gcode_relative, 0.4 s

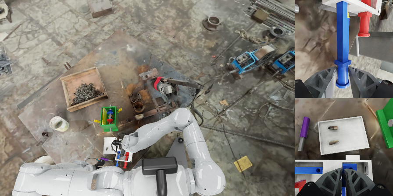R 210 219 71, 9 41 -91, 98 -20 1, 5. L 26 264 49, -16 -69 -71, -12 -70 71, 16. Camera 51 39 1213, 41 -2 -91, -5 -100 -1

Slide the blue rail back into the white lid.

T1 G91 G1 X0.0 Y0.0 Z0.0 A0.0 B0.0 C0.0 S0.0
T2 G91 G1 X4.9 Y-1.2 Z-0.7 A0.0 B0.1 C-0.1 S0.0
